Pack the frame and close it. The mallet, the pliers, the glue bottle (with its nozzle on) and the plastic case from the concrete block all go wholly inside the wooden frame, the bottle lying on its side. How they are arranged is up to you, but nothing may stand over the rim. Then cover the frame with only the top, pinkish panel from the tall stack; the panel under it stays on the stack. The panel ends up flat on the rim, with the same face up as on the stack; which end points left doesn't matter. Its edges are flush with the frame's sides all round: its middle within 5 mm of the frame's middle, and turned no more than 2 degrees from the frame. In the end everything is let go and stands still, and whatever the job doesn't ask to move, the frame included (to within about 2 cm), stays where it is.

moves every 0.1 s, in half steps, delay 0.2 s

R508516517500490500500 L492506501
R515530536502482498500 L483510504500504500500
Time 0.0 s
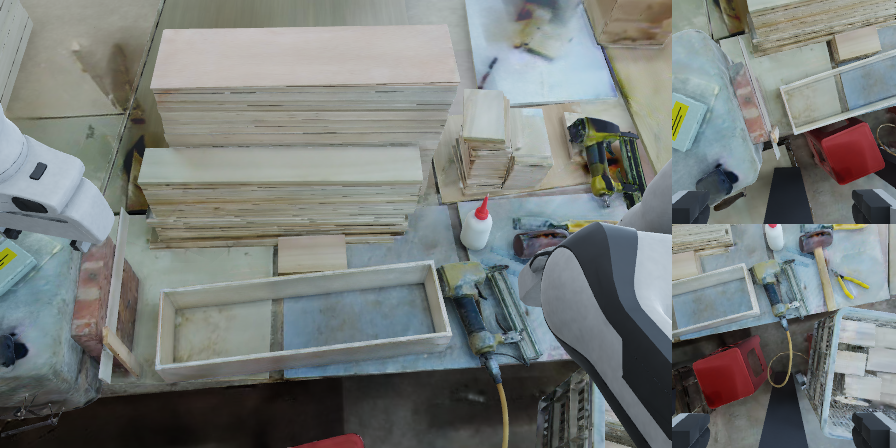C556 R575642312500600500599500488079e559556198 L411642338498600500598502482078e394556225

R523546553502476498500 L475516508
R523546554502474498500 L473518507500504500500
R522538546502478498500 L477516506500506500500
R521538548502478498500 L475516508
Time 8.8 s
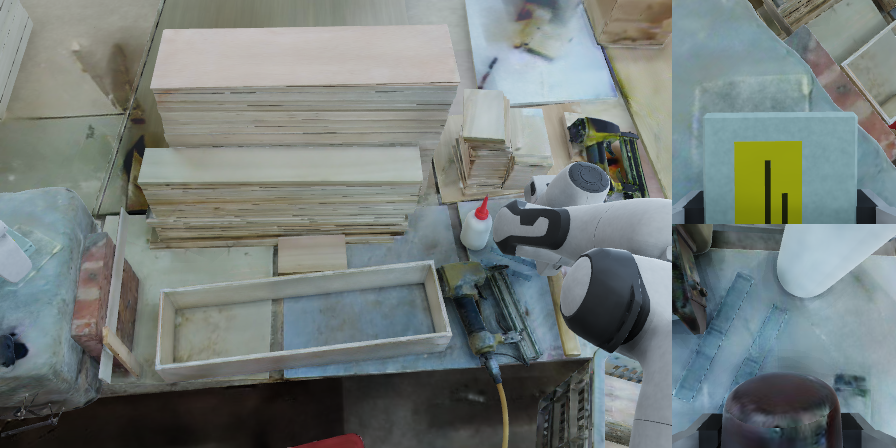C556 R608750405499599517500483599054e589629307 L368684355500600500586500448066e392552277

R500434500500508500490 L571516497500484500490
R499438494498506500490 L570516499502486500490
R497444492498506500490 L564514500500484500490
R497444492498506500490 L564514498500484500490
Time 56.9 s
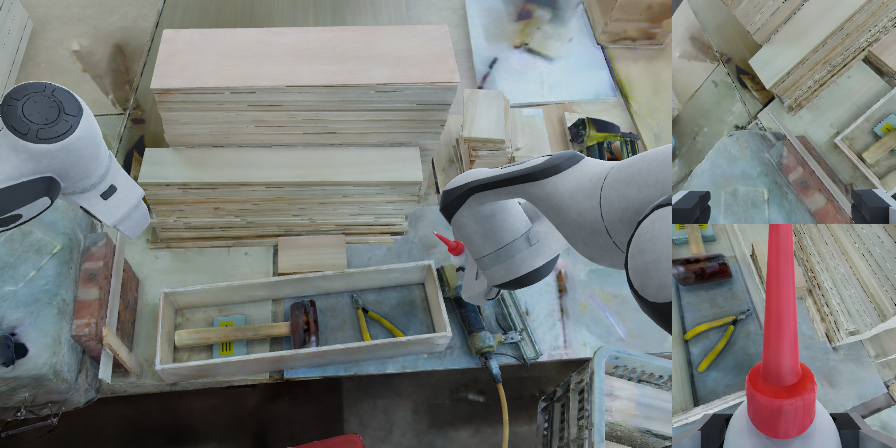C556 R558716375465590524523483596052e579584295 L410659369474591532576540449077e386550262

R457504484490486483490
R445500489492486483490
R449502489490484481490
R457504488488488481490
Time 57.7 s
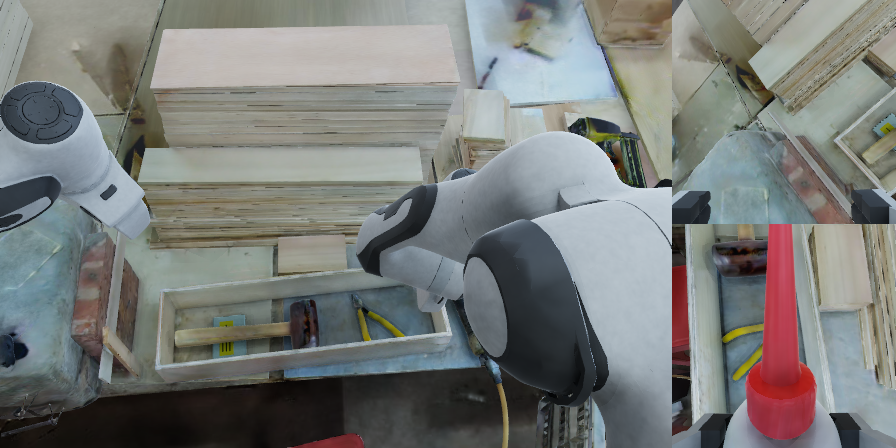C556 R537718369487599507498493600052e549581293 L410659369474591532576540449077e386550262

R466546495493488487490e462538514
R470552497493490487490
R476554502497496492490
R490558503
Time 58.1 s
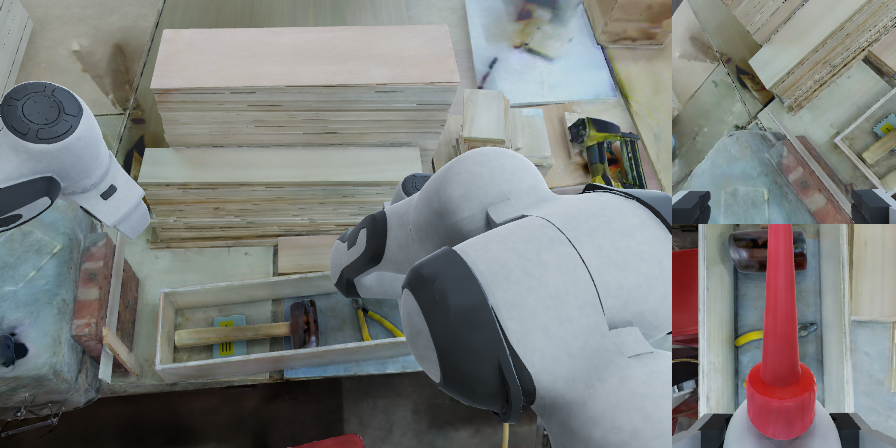C556 R529724366497600500488499599052e539585293 L410659369474591532576540449077e386550262

R504566504
R497564506
R489548505
R491538505
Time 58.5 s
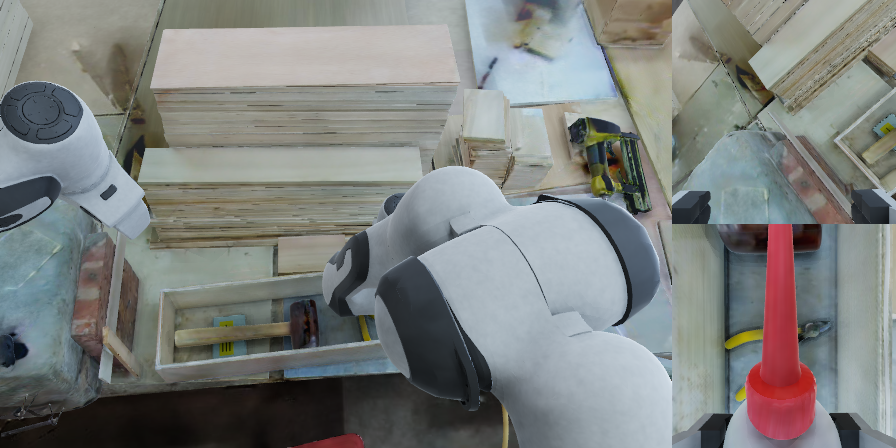C556 R528737365500600499488501599052e536595298 L410659369474591532576540449077e386550262

R497534506
R498520504
R496514504
R494512503
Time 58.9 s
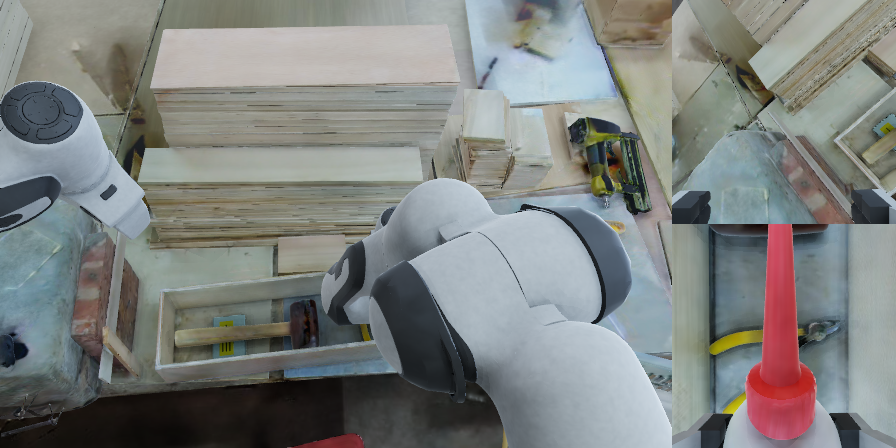C556 R527745366500600499488501599052e535602301 L410659369474591532576540449077e386550262

R494516503
R496518504
R496514504
R496512504
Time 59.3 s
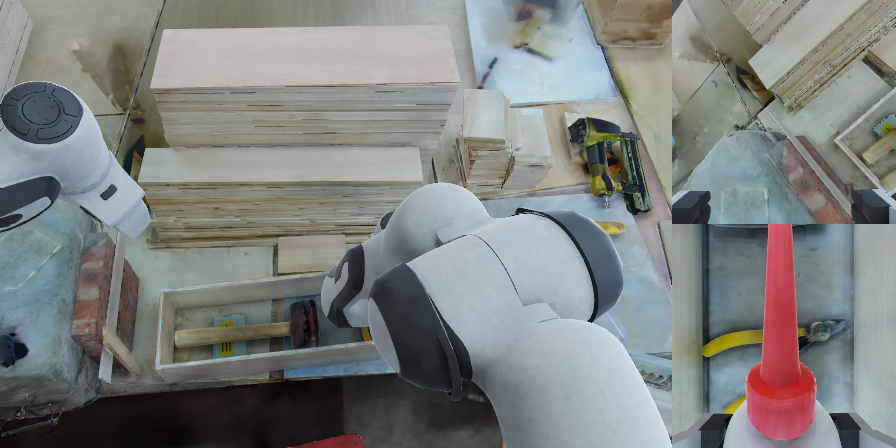C556 R527748366500600499488501599052e535605302 L410659369474591532576540449077e386550262

R496514504
R496508502500498500517
R496502504500500500517
R496498504500500500514
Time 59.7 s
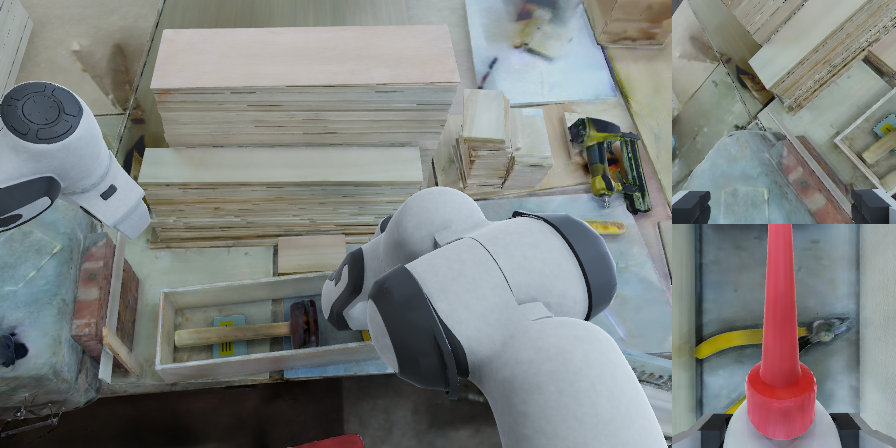C556 R527751366500600499487501599053e535607303 L410659369474591532576540449077e386550262

R496498502e508498503
Re508500503
hold
hold
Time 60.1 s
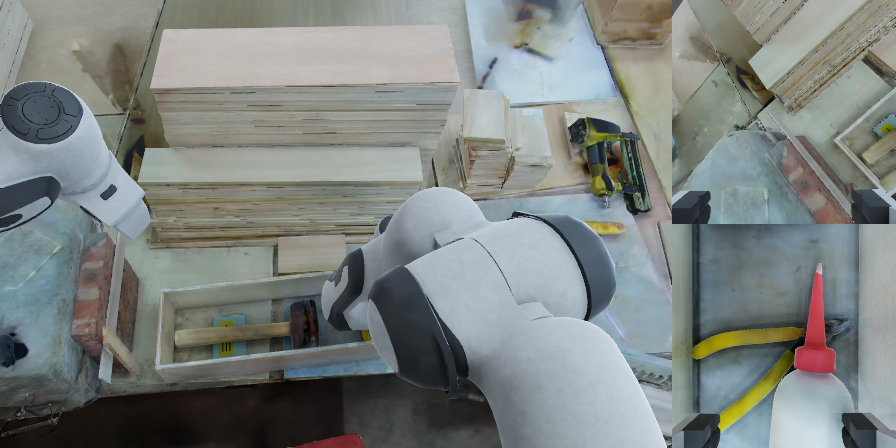C556 R527751366500600499487501599067e535607303 L410659369474591532576540449077e386550262

hold
hold
hold
hold
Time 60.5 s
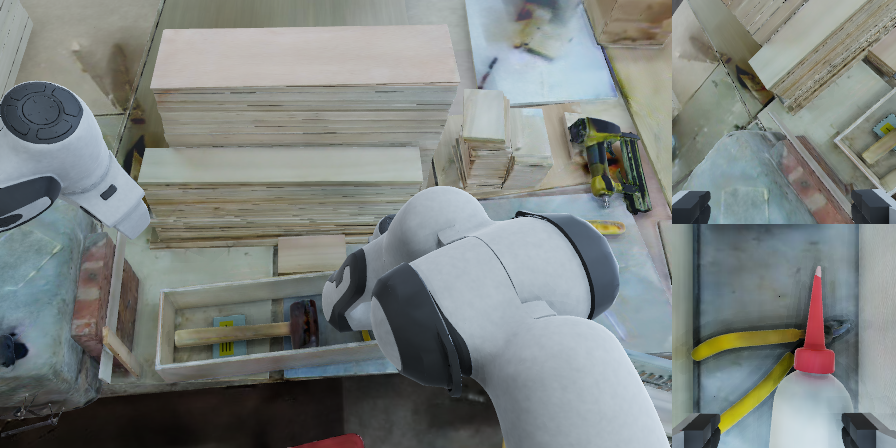C556 R527751366500600499487501599067e536607303 L410659369474591532576540449077e386550262

hold
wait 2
R500470500 L521498514502504502500
R500440500 L541498530504508504500
R500448498 L535500528502506504500
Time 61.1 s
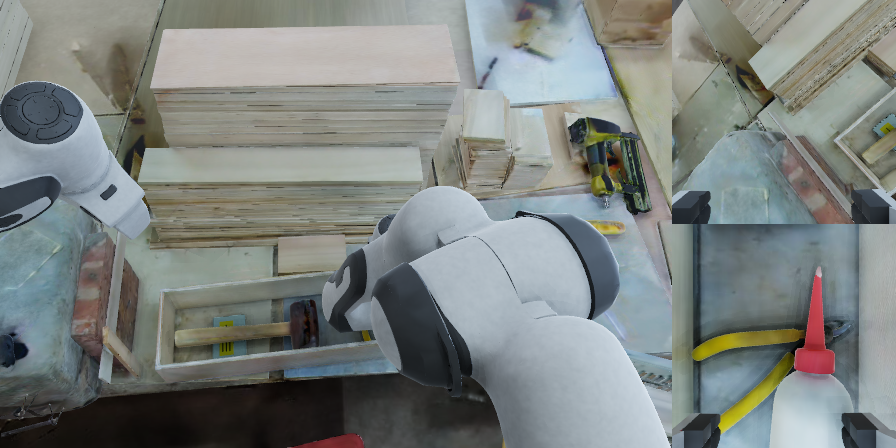C556 R526751366500600499487501599067e536606303 L410659369474591533576540449077e387550262

R502454496 L537504530502504504500
R504458498 L543500534502508504500
R504436500 L558498544503510506500
R508428499 L560504544501508506500
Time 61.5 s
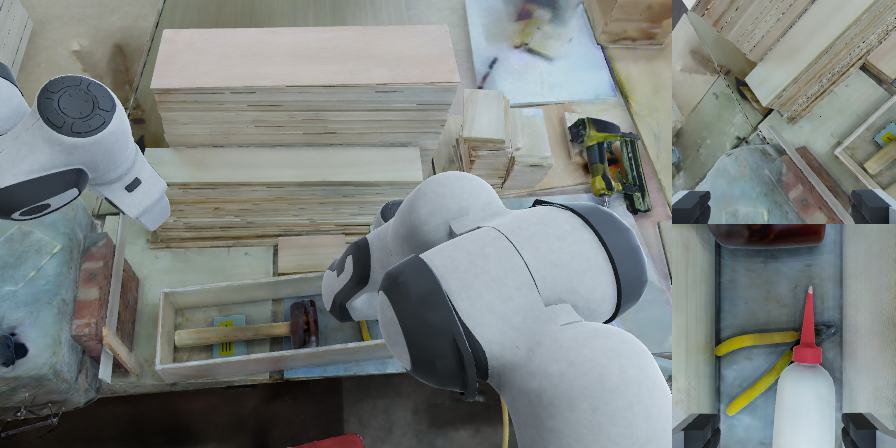C556 R526740366500600499487501599067e537598300 L418659375473589536572544445077e393550267

R515438495 L554500544504508504500
R519444496 L552496543504510504500
R522440496 L556500544503510506500
R527440495 L558502544501510506500
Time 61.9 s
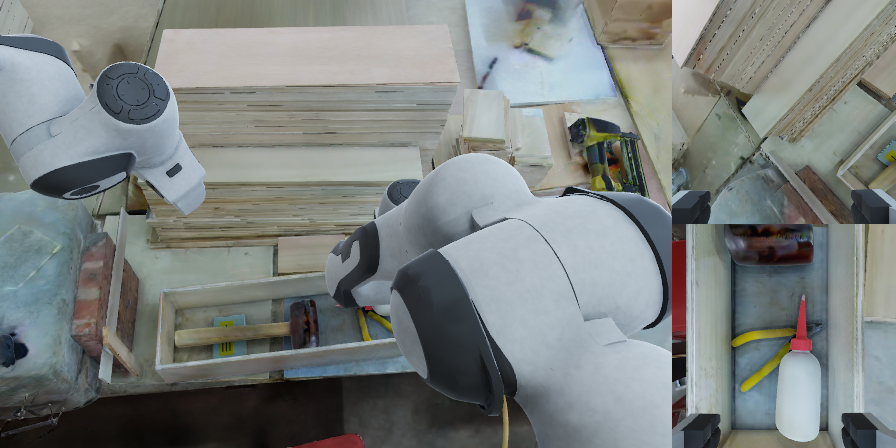C556 R528726366500600499487501599067e539587294 L430659384472587540566548442077e403551275

R529444495 L558502544502508504500
R531446495e529458475 L556500544502508504500
R535446495e533460473 L556500544503510506500
R539446494 L556500544503510506500
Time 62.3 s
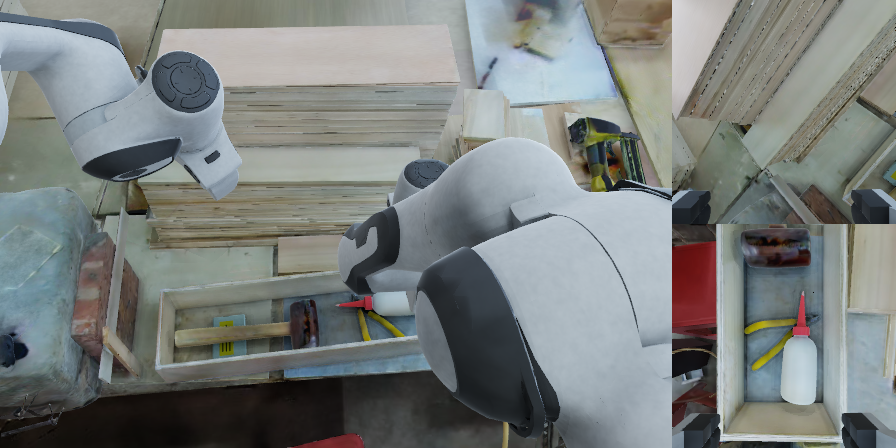C556 R534714365500600499487501599067e542578289 L442659392472586543560551438077e412554281

R537446494 L556500542504508504500
R533448493 L556498544502508504500
R535448495 L554500544501510506500
R537448496 L556502544501510506500
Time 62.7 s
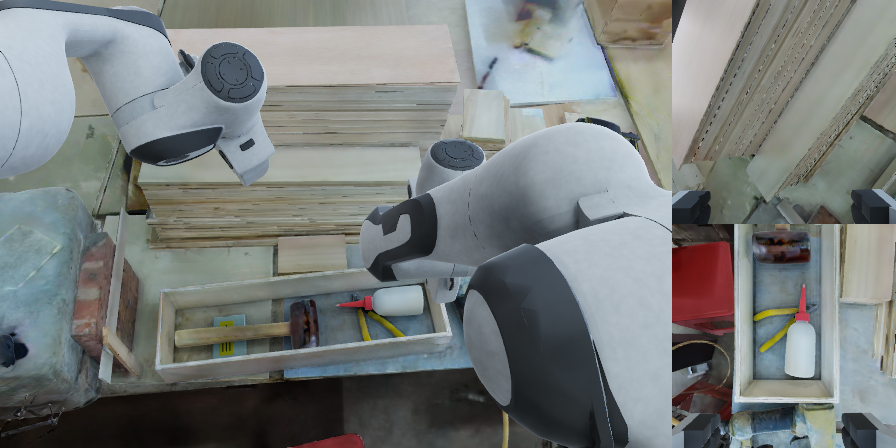C556 R541703364500600499487501599067e548570283 L454659401472583548553555435077e421559287

R537446496 L556502544504508504500
R537448494 L556498546502508504500
R537448494 L556500546501510506500
R537448494 L556500546501510506500
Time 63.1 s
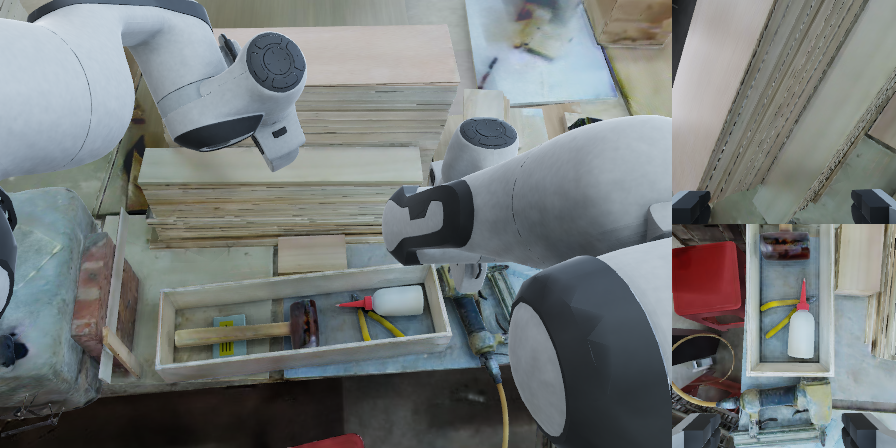C556 R549692364500600499487501599067e552564276 L465659410472581551546558433077e428564293

R535448495 L554502544504508504500
R537446496 L556502544504508504500
R537446496 L556504546501510506500
R537448494 L554504547501508506500
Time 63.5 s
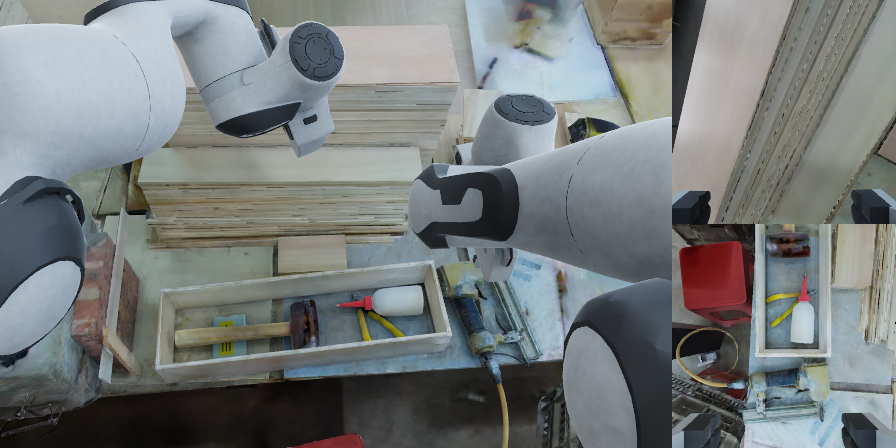C556 R556681362500600499487501599067e557559268 L477658418473579555539561431077e435571298

R531454495 L540514546502506504500
R524462496 L526520541
R520470498 L517526532500502500500
R516476500 L515518528
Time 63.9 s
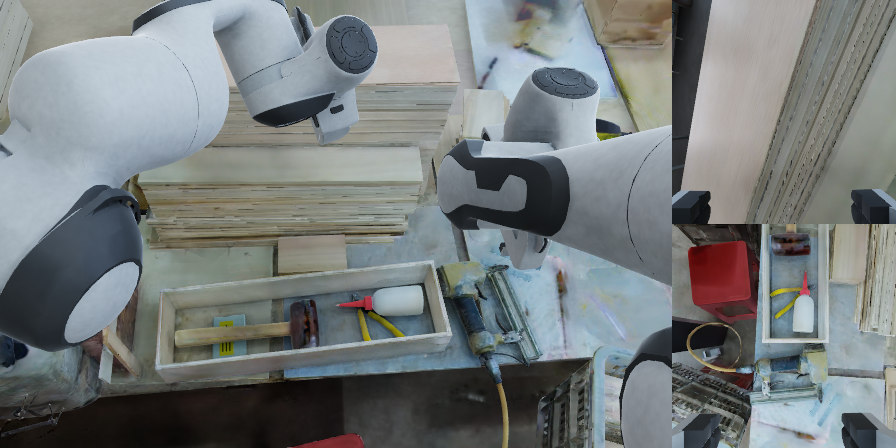C556 R563670361500600499487501599067e560556262 L486660427473577558533564430077e440580304

R514480501 L514512519500502502500
R508488501 L507508513
R506490501 L503508510
R506492501 L501510510
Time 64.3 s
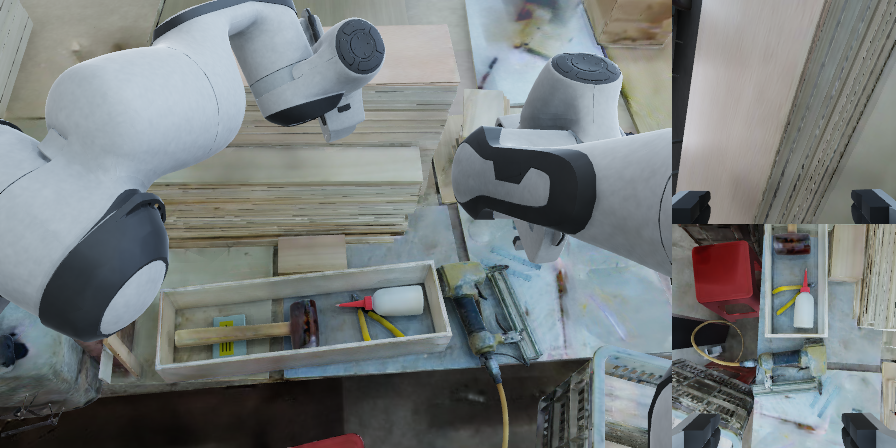C556 R566665361500600499487501599067e562554259 L489664432473576559531564430077e442586308

R508488501 L501512512
R508488501 L501514512
R508488501 L503512510
R506492501 L501510510
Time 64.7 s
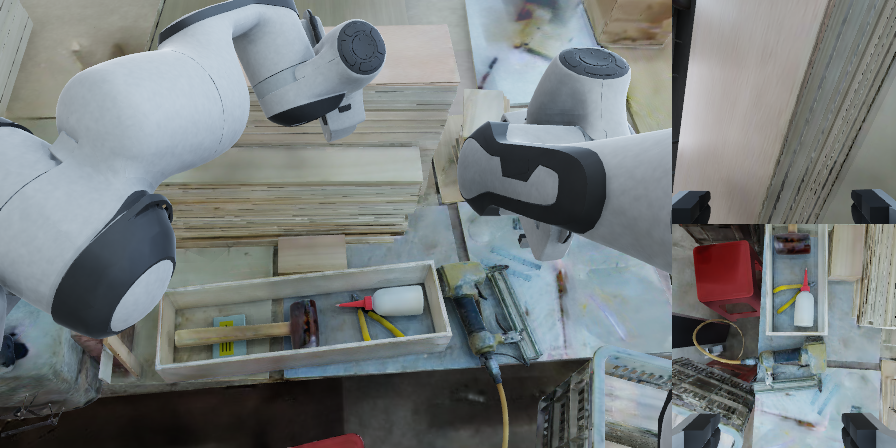C556 R568664361500600499487501599067e562554258 L489666434473576558531564430077e443588310

R504494502 L501506506
hold
hold
hold
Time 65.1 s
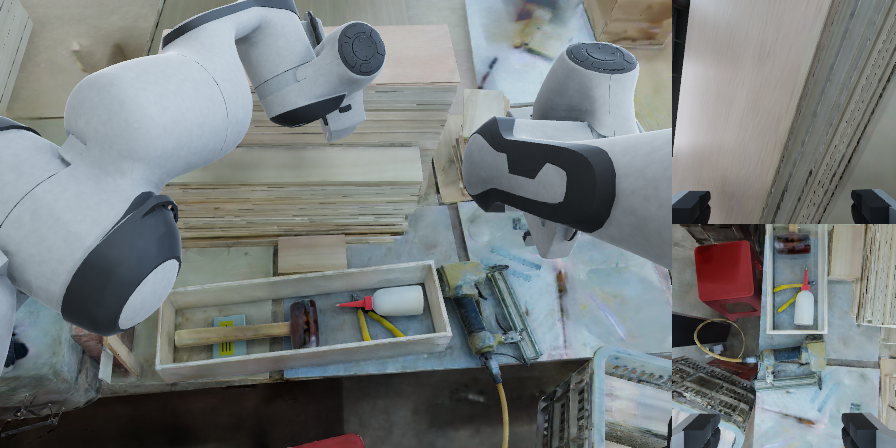C556 R569662361500600499487501599067e563554257 L489667435473576559531564430077e443590311

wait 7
L499506512
L500512520
L500514524
L501508514
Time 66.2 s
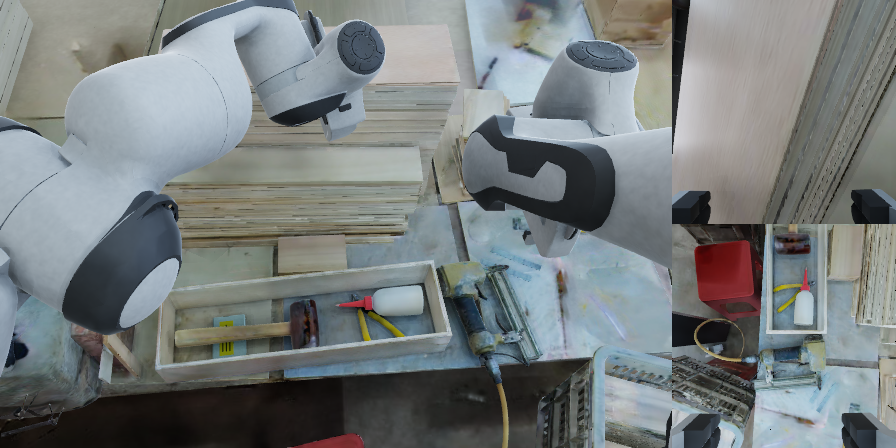C556 R569662361500600499487501599067e563554257 L489668436473577558531564430077e443591312

L502504504
L502508502
L502516502
L500514502
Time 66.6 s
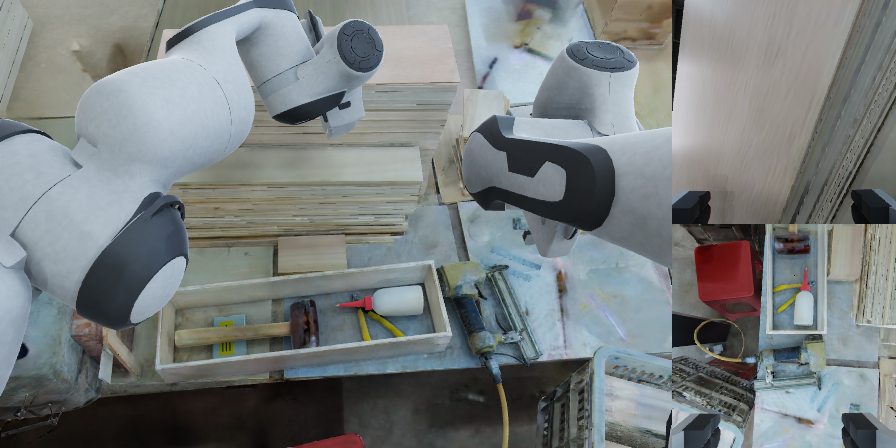C556 R569662361500600499487501599067e563554257 L489670439473577558531564430077e443595314

L500510502
L500506500
L500506500
L500506500
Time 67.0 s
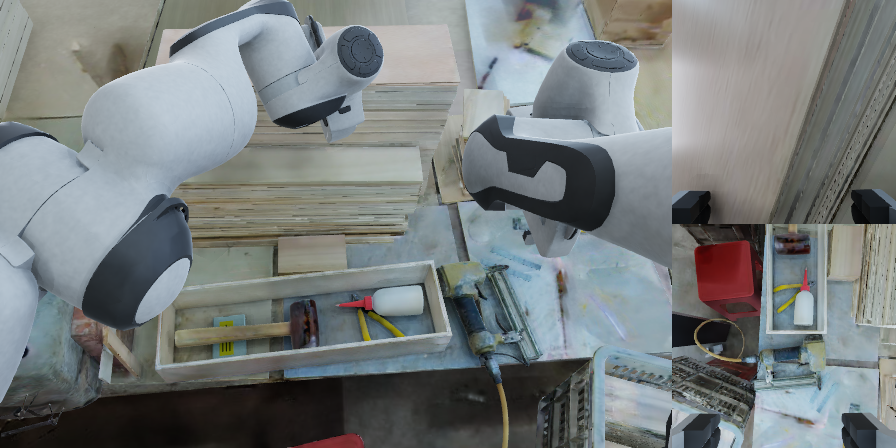C556 R569662361500600499487501599067e563554257 L489672439473577558531564430077e444596315

L500506500
L500504500
L500504500
L500504500
L500504500
L500504498
L500504498
L500504498
L500504498
L500504498
L500504498
L500504498
L501504492
L502504484
L500504476
L501502470
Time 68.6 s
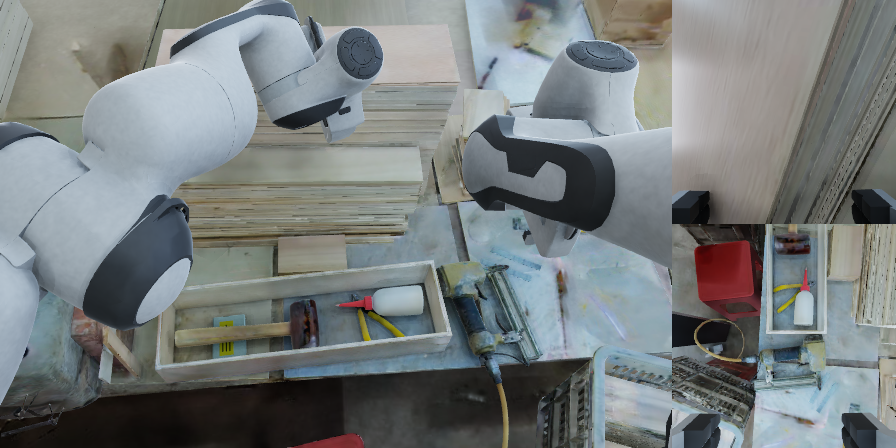C556 R569662361500600499487501599067e563554257 L489673439473576559531564430078e444596314

L499502470
L499502472
L498504482
L500502484
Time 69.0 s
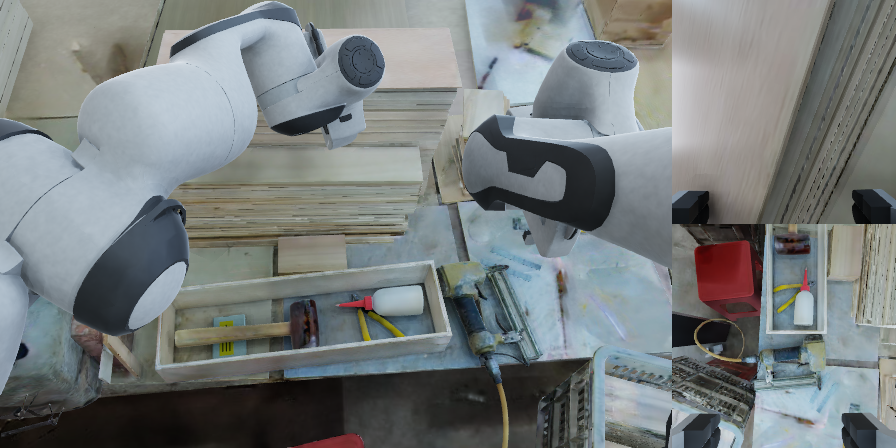C556 R569662361500600499487501599067e563554257 L490673435473577559531564430078e444593312

L500502484
L500502480
L498502478
L498502480
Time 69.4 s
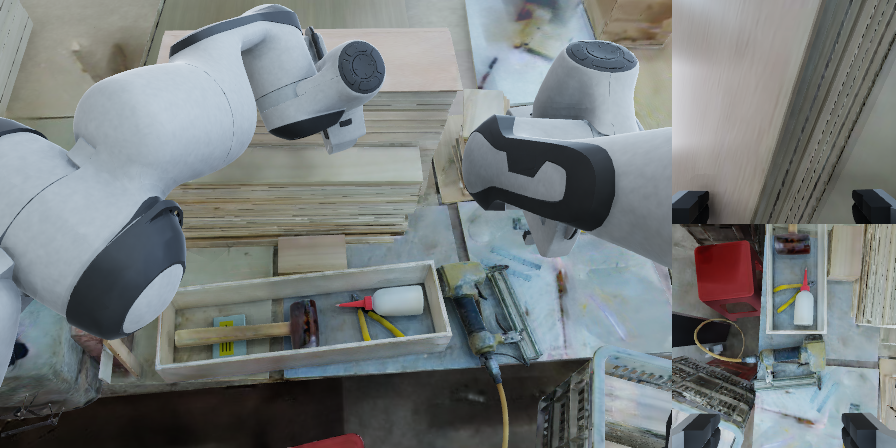C556 R569662361500600499487501599067e563554257 L490673432473577559531564430078e444590310

L498502482
L499502488
L499502494
L498502496
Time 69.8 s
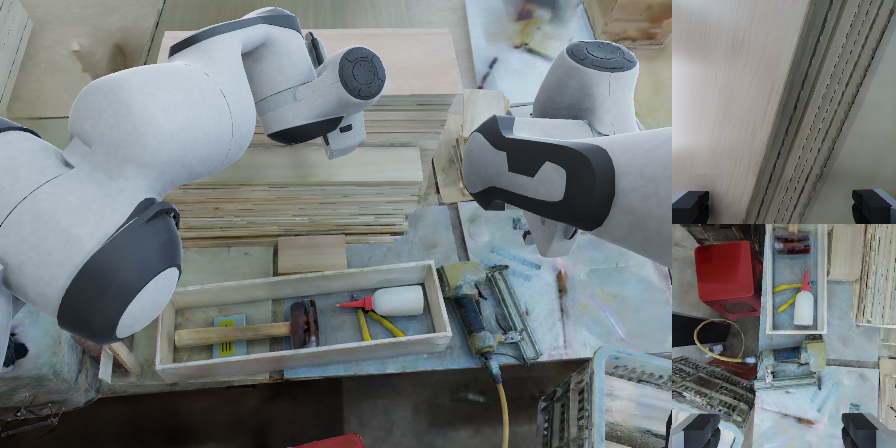C556 R569662361500600499487501599067e563554257 L490673429473577559531564430078e444588309

L498502496
L498502496
L498502496
L498502496
L500502496
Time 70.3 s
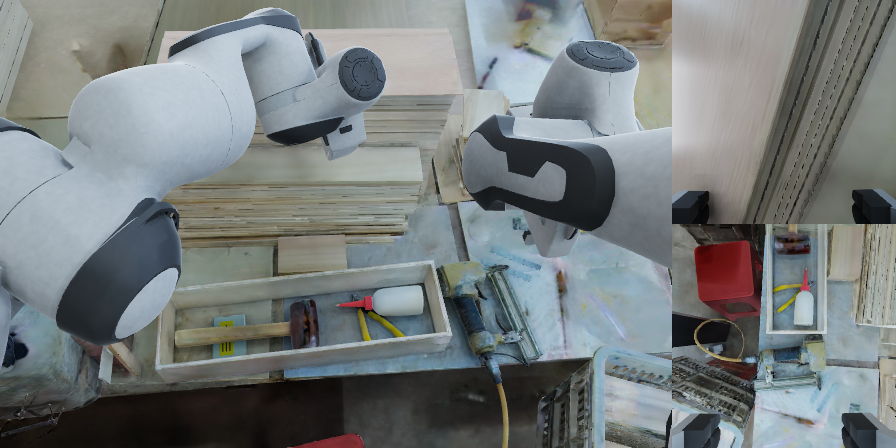C556 R569662361500600499487501599067e563554257 L490673429473577559531564430078e444588309

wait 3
L500494500
L500484500
L498484500508502503500
L498482504516502506500
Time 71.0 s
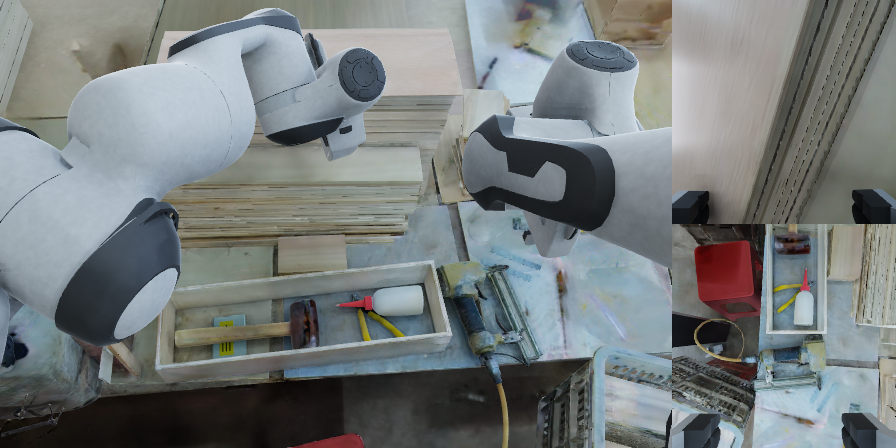C556 R569662361500600499487501599067e563554257 L490673429473577558531564430078e445588308

L497488506527500511490
L497488508531500513490
L499486510535502513495
L497486510535502513500
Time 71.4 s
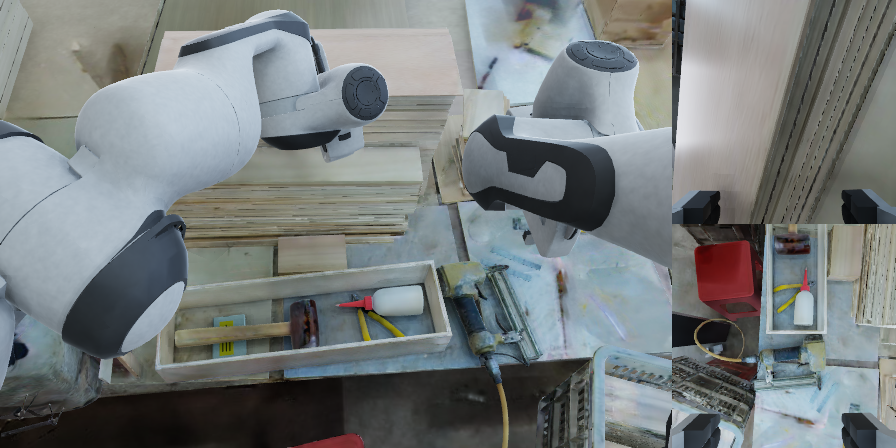C556 R569662361500600499487501599067e563554257 L489671429470567567527574438066e447588305

L495486512535500515490
L497486508535500515500
L499484508535500513489
L499484510535502513500
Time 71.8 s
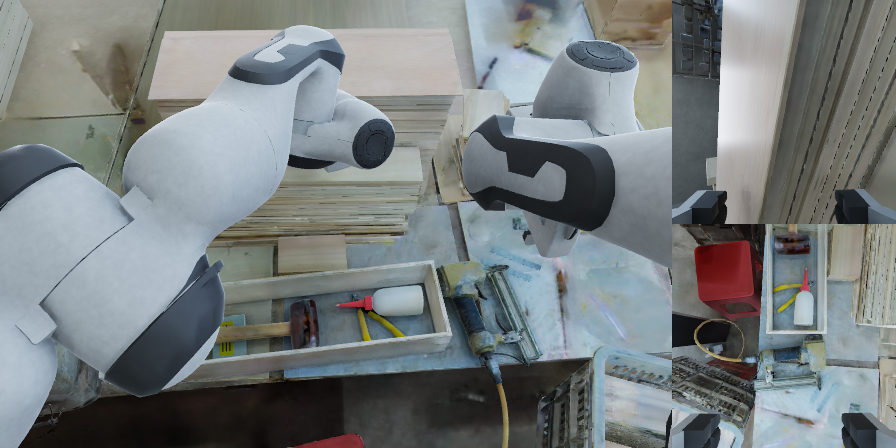C556 R569662361500600499487501599067e563554257 L487670430464546581518589457054e455592300

L497486510535502513490
L499486508535502513500
L501484508533502513491
L501484508531500513500
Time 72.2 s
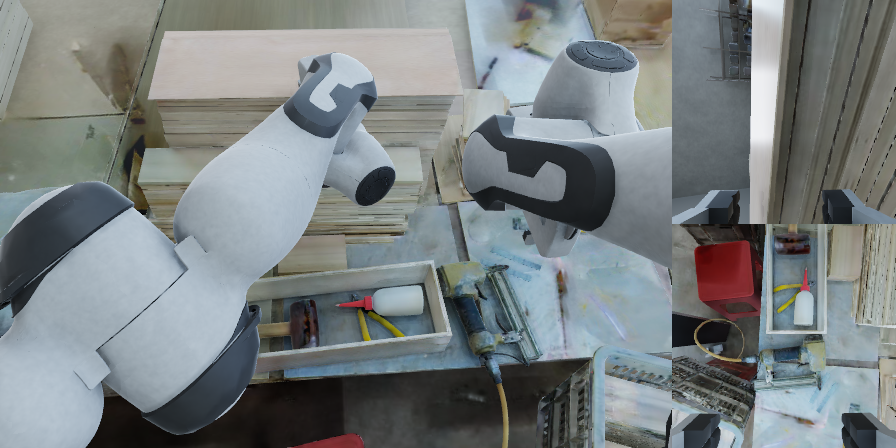C556 R569662361500600499487501599067e563554257 L486668431461522589509598480041e462598295

L501488508523500510495
L505490507516502506500
L506490505508502503467
L506488505504500500467
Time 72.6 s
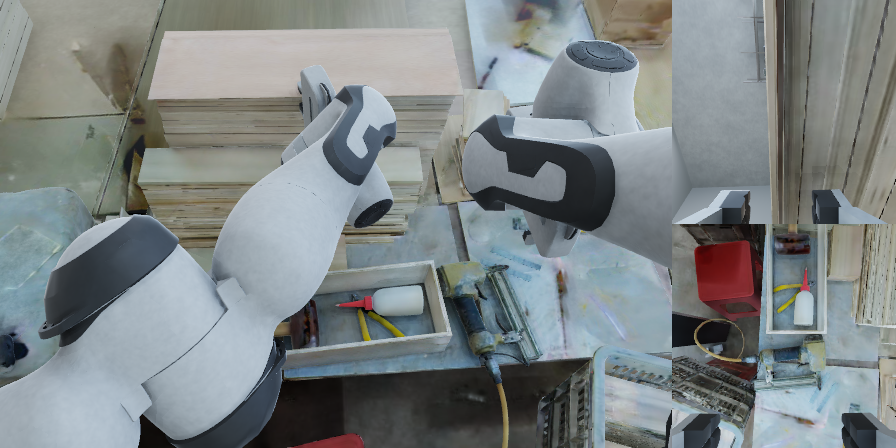C556 R569662361500600499487501599067e563554257 L485667432460502591500600498034e467606292

L506492503500500500483
L506498501
L504496502
L504496502
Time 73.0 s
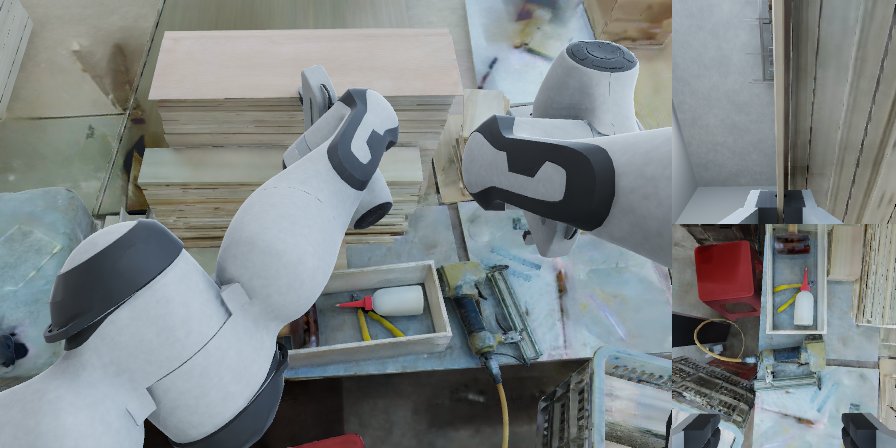C556 R569662361500600499487501599067e563554257 L485666432460500592500600500003e467606292

L504496502
hold
hold
hold
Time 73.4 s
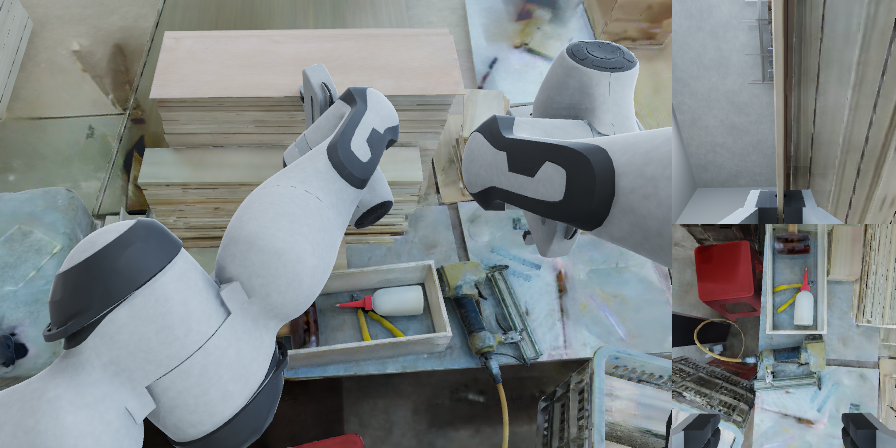C556 R569662361500600499487501599067e563554257 L486666432460500592500600499003e467606292

hold
L499486492
L500472484
L496472455
L493482433502498502498
L490496435
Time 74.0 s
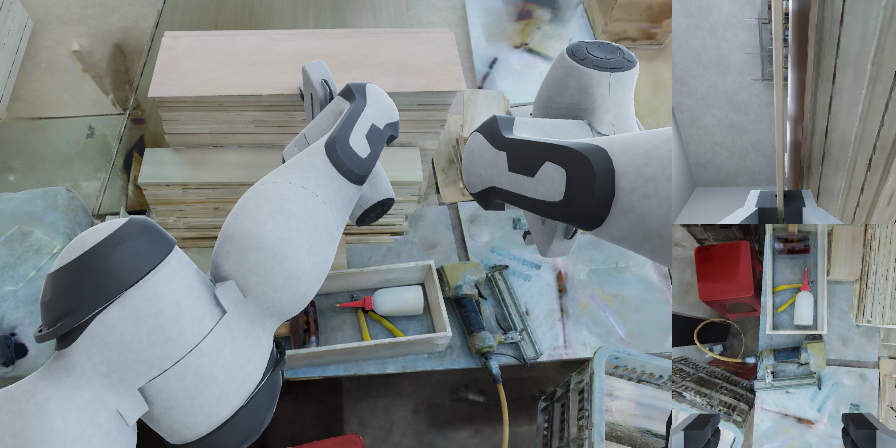C556 R569662361500600499487501599067e563554257 L486663430460501592500600499003e467603290

L490494437
L488492439
L485490432500498500498
L491492427
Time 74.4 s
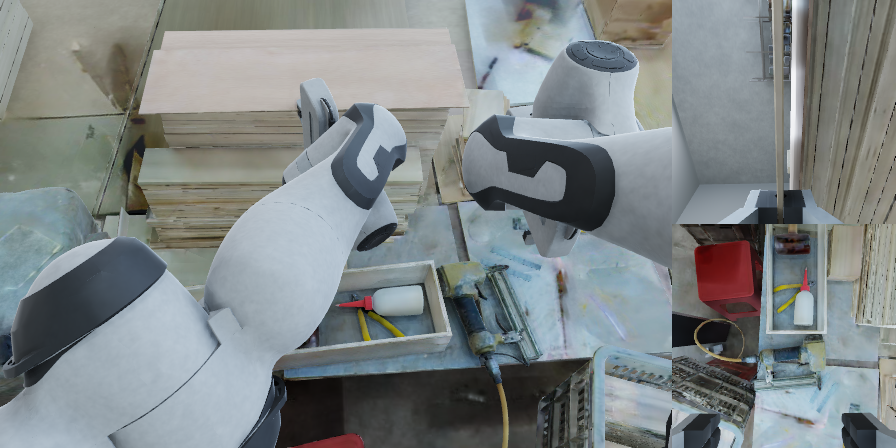C556 R569662361500600499487501599067e563554257 L485662418459500591500600499003e468596281

L491496429
L487498432500498500498
L489500433
L493504433502498498498
